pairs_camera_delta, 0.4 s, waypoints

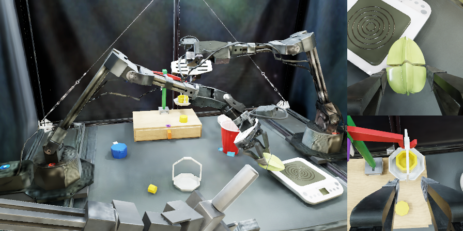R 55 -144 1089, -13 30 95, 99 -6 15, 24. L 284 133 824, 62 78 -6, -51 35 -78, 42. Camera 525, 1 -92 -39

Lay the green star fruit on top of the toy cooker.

R: position x=+0 y=-1 z=+0 rotation rx=+0.0 ry=+0.1 rz=+0.1 grip=-1 | L: position x=+61 y=-6 z=-7 rotation rx=-1.5 ry=-8.0 rz=-7.6 grip=-13
